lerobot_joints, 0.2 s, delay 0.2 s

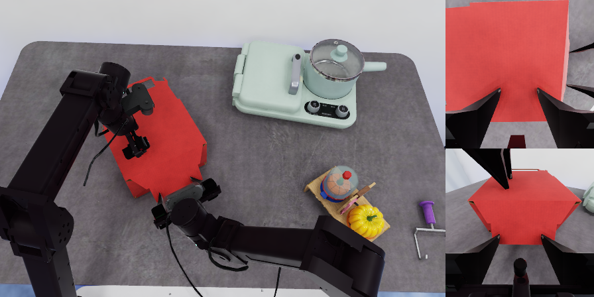R joints 62 110 56 22 30 15, 306 86 74, 77 42 -47, 48 -88 1, 86. L joints -11 118 113 -76 11 50, 413 185 136, 11 -20 -97, -89 -46 0, 70. Camera 0 2 850, 48 -4 -88, -2 -100 3
{"right_j1.pos": 62.1, "right_j2.pos": 109.6, "right_j3.pos": 56.0, "right_j4.pos": 22.1, "right_j5.pos": 29.7, "right_j6.pos": 14.9, "right_grip.pos": 98, "left_j1.pos": -11.2, "left_j2.pos": 117.6, "left_j3.pos": 113.0, "left_j4.pos": -76.3, "left_j5.pos": 10.6, "left_j6.pos": 49.9, "left_grip.pos": 79}

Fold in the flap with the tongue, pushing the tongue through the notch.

{"right_j1.pos": 59.5, "right_j2.pos": 115.5, "right_j3.pos": 61.2, "right_j4.pos": 24.1, "right_j5.pos": 27.4, "right_j6.pos": 13.5, "right_grip.pos": 98, "left_j1.pos": -10.8, "left_j2.pos": 118.4, "left_j3.pos": 112.2, "left_j4.pos": -77.4, "left_j5.pos": 7.6, "left_j6.pos": 50.1, "left_grip.pos": 80}
